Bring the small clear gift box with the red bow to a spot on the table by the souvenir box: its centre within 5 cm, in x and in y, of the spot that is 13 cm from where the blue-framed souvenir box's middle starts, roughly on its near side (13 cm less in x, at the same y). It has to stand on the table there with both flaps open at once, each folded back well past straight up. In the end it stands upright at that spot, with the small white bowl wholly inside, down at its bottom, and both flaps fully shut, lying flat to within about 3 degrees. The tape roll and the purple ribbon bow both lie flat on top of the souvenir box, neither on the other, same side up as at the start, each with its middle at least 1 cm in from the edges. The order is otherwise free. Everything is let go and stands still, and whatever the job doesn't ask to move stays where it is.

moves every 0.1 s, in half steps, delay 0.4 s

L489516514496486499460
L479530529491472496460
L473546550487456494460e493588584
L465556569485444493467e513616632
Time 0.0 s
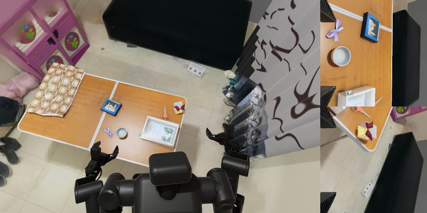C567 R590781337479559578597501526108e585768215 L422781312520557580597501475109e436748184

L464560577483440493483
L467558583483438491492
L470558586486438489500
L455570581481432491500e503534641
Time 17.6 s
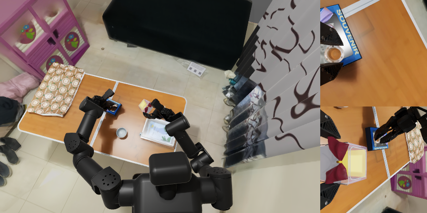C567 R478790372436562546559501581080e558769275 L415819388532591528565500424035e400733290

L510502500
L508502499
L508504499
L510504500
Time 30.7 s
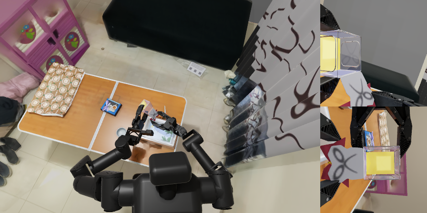C567 R488803366419522555556503583078e582773256 L476789374532510594525595482080e398754258

R491500519498490502500e501486541
R491500517e503488529
R498504514
R507504516 L503502496
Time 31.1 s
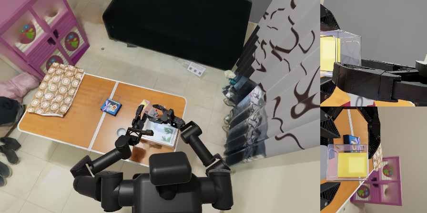C567 R482793371413519546547505588082e580771265 L476789374532510594525595482080e398754258

R510502514 L505500497
R510500514 L505500497
R515498505 L505500497
R520494500e527492499 L505502497
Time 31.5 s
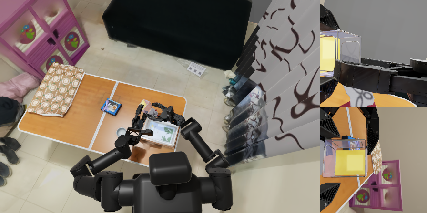C567 R481793374412519544546506589083e580769270 L475789375532510594524595482080e398754258

R530488493500506500500e537494488 L502504498
R532484490502508498500 L498506500
R520486479505514497490 L496506499
R507490473505518495490 L496508499
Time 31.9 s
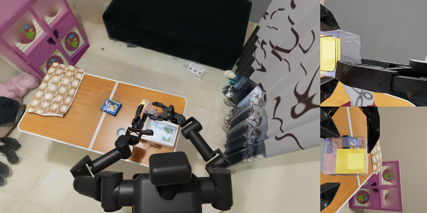C567 R482792374412518544545507589084e582769269 L476788374533509594525595482080e398754258

R494496479505514497487 L496508499
R486500487502510498492 L496506499
R491502492500506500478 L496506499
R496498491500502500481 L496506499
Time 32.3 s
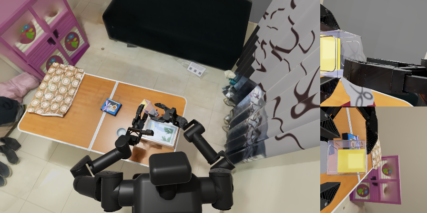C567 R486789371417519552554503584077e586769265 L476788374533509594525595482080e398754258

R512488488498500498486 L496506499
R521476483496500497494 L496506499
R523454486498500498495 L495504503
R519440487499500496495 L495504503
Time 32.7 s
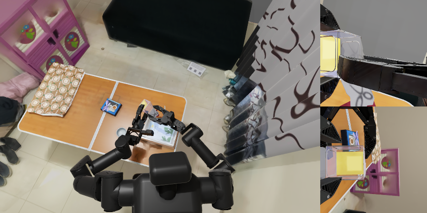C567 R485789369420519557558501582057e587770261 L476788374533509594525595482080e398754258

R507426497499498496495 L495504503
R495414505499498496505 L496504501
R481414517501500496500
R469416523501500496500e463496550 L502504498
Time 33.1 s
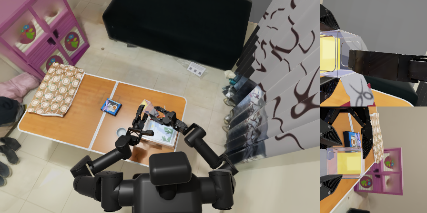C567 R489784366421525556558502581056e591769261 L477788374533509594525595482080e398754258

R462432530e454496553 L505504497
R458442531502500500500 L509502496
R465466526500500498500 L509502496
R472476521500498498500 L509502494
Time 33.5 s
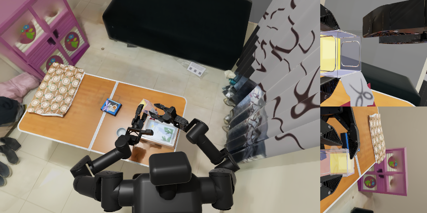C567 R487772367422531555558502581056e590766268 L475788375531509595524595483080e398754258

R483486513500498500514 L509502494
R491490506502500500514 L509502494
R497498504500500500512 L505502495
R498502502500500500505 L505500497
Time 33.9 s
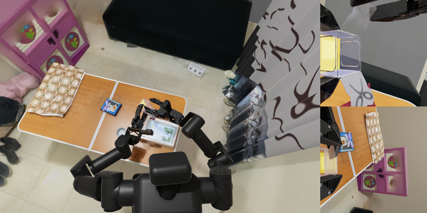C567 R480765372423532554558502582056e583765276 L475788375531509595524595483080e398754258

hold
hold
hold
hold
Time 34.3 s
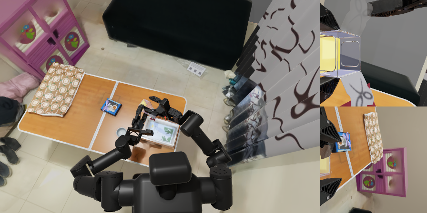C567 R479764373422532554558501582069e582765278 L475788375532510594525595482080e398754258

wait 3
R521494485
R539486473
R576496453 L476500498
R597510436 L452500495
R592530439 L414500493500490488490
R579538447 L395504487498480475490
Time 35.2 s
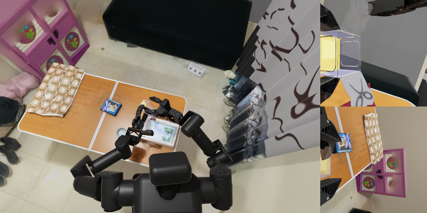C567 R482762371422532554557501582069e586765274 L476788374532509594525595482080e397753258

R556534459 L385512482496472465490
R540528471 L388512478496466457490
R519512485e509500473 L390516476496462453490e500506445
R509504496e498504489 L390518476496462453490e504508446
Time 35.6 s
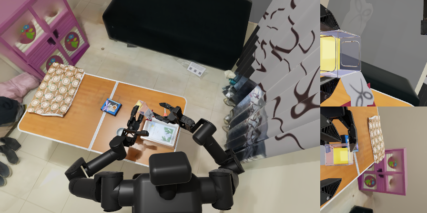C567 R499766359422531554557501582069e598765261 L462789372528508596536592482080e393750253

L391520474495462450490
L391518472497464451490
L393516473497464451490
L391518472496462453490
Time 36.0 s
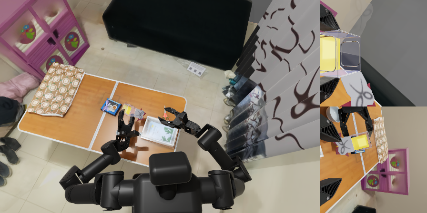C567 R504769356422532554558501582069e603764254 L440792367505505600568573493080e390749244

L391516474496462453490e510506455
L391518474496464453490e512506453
L391520472497464451490
L393524473497462451490
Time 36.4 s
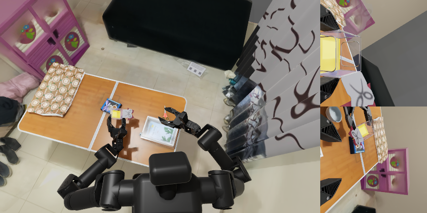C567 R504769356422532554558501582069e603764253 L419795362481511598590542512080e391749235

L407548475498472467490
L418572479499484482490
L444590484497492491490
L467584492e551550501
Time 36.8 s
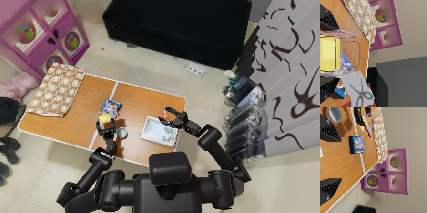C567 R504769356422532554558501582069e603764253 L397800357463525589593508536080e393750228

L488564498e546544504
L492548499
L495518503
L500506502
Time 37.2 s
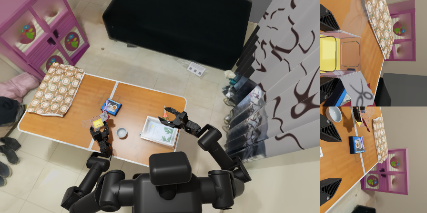C567 R504769356422532554558501582069e603764253 L387816354460529587591501541080e398755226

hold
hold
L500502500500500500519
L500502498500500500519
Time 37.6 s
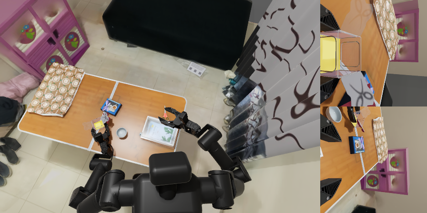C567 R504769356422532554558501582069e603764253 L385821354459529587591501542080e403760227

L500502498500500500517
L500500500500500500509
hold
hold
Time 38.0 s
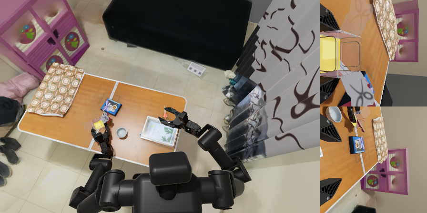C567 R504769356422532554558501582069e603764253 L385822354459529587591501542089e403760227

hold
L510492475
L521484453
L536470435491512506500
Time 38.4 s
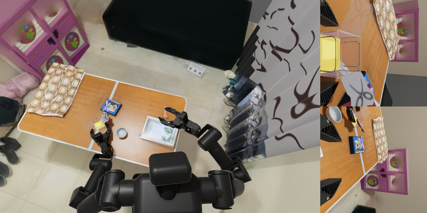C567 R504769356422532554558501582069e603764253 L385822354459529587591501542098e403758225

L545458429482524511500
L548456450469544517500
L548462470455560522500
L548454490455566526500e408326559
L552458495457562523500e456378529
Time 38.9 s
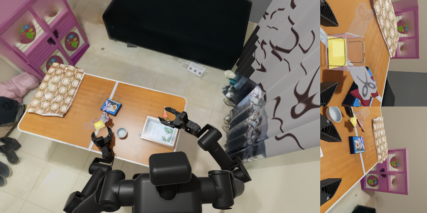C567 R504769356422532554558501582069e603764253 L393816343465533588594506535098e395747221

L529472495473538515500
L527464499473542517500
L541464497460558521500
L547458508459562523500
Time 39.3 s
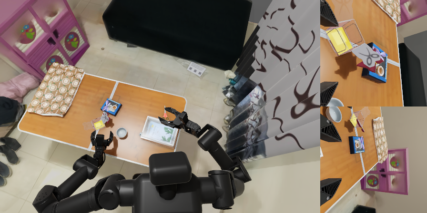C567 R504769356422532554558501582069e603764253 L402809339496557582596524488098e379720225

L555470512461562526500
L557496510459564525500
L557514508459564523500
L552528505457562525500
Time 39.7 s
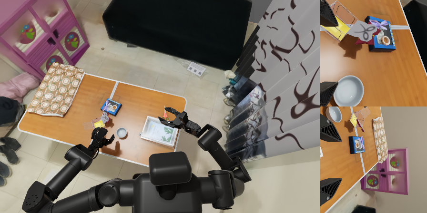C567 R504769356422532554558501582069e603764253 L411804336515578561580527446098e376711232

L550534503457562525500
L544530506468548519500
L536528502480530511500
L518516501491514504500
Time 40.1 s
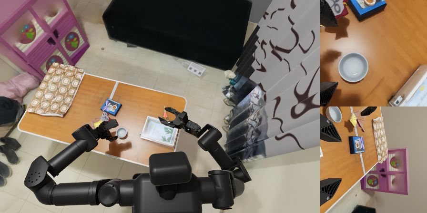C567 R504769356422532554558501582069e603764253 L423806336520595523542513410098e377706256

L504506501
hold
hold
hold
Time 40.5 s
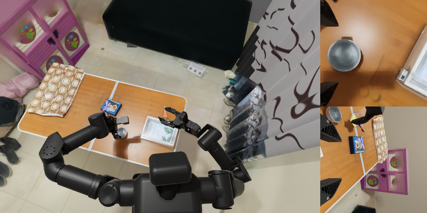C567 R504769356422532554558501582069e603764253 L430811337514599503517500401098e382704275

L502526500
L504552499
L505560493
L505552493
L505530497498500502460
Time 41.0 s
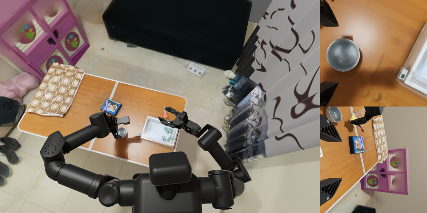C567 R504769356422532554558501582069e603764253 L430813337514599503517501401098e383704277

L502510498498500502460
L500500500500500500460
L500500500502500500460
L500500500502500500460
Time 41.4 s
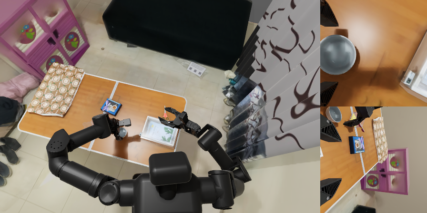C567 R504769356422532554558501582069e603764253 L431822336514599502517500401094e385707280

L500500500500500500460
L498500502500500500460
hold
hold
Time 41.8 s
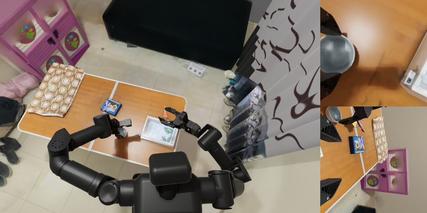C567 R504769356422532554558501582069e603764253 L431822336514599502517500401072e385707281

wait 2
L500474500
L500446500
L497402508502492500490
L494372509502486500490
L456382529504484499490
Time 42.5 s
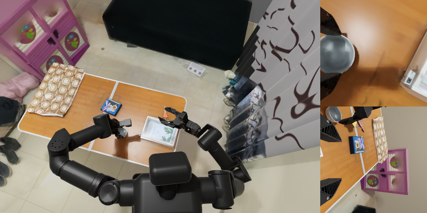C567 R504769356422532554558501582069e603764253 L431821336514599502517499401072e385706279

L419404546504482499490
L383450552504480501490
L372480556504480501490
L365500551500478500490
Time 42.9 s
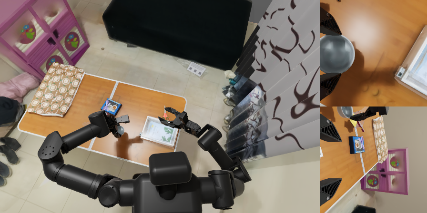C567 R504769356422532554558501582069e603764253 L427800337514599502523499403072e381701273

L365502553500480500490
L395530540500488502490
L426558527500494502490
L466562510
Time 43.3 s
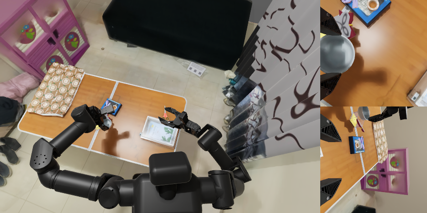C567 R504769356422532554558501582069e603764253 L402794348514599505537500407072e379700269

L486552500
L502528498
L502508500
L504500503
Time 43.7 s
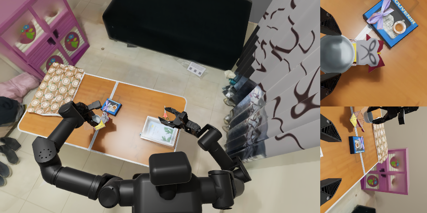C567 R504769356422532554558501582069e603764253 L386802354513599506543500409072e381701273

L504498503
L504498503
L504498503
L504498503
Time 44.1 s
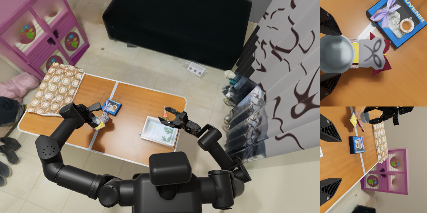C567 R504769356422532554558501582069e603764253 L386806353513599505542500409072e382702274

L504498503
L502500502
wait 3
L500516502
L500532502500498500490
L500542498
L498544498
L498534498
L499526496
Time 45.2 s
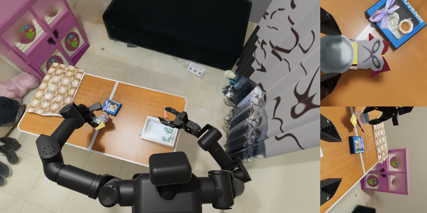C567 R504769356422532554558501582069e603764253 L386808354513599506543500410072e382703276

L500514498
L500506498
L500504498
L501504496
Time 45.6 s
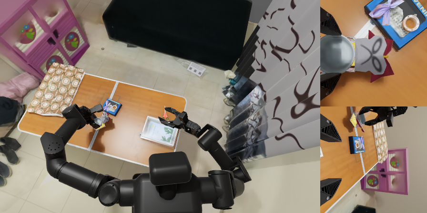C567 R504769356422532554558501582069e603764253 L386815354513599506543500410072e384705278

L501504496
L500504498
L500504498
L501504496
L501502496500500500514
L501500496500500500510
L501500496500500500508
L496500497
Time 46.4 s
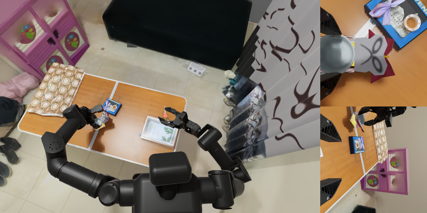C567 R504769356422532554558501582069e603764253 L386815354513599506543500410072e384705279

L496502497
L496502497
L496502497
L496500497
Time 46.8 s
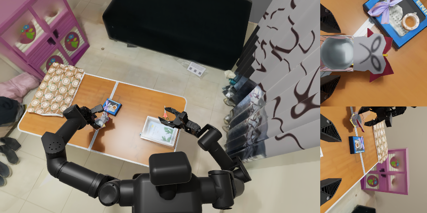C567 R504769356422532554558501582069e603764253 L387815354513599506543500410081e384705278

L496500497
L496502497
L496502497
L496502497
L496502497
L496502497
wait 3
L493476495500500498500
L487454492501500494500
L455430482506500491460
L428420471508500487460
L398440457509496485460
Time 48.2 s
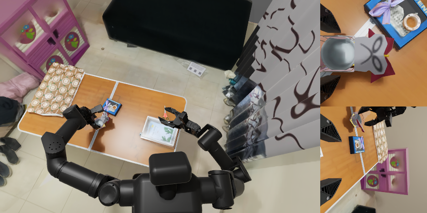C567 R504769356422532554558501582069e603764253 L386815353513599506543500410081e383705276

L386464453508498487467
L406520459506498489479
L434564470506498489488
L473574481501500492500
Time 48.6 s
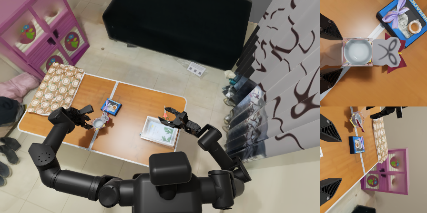C567 R504769356422532554558501582069e603764253 L373801347522597510542500409043e379704267

L494564489
L514536502
L519514505
L522494512
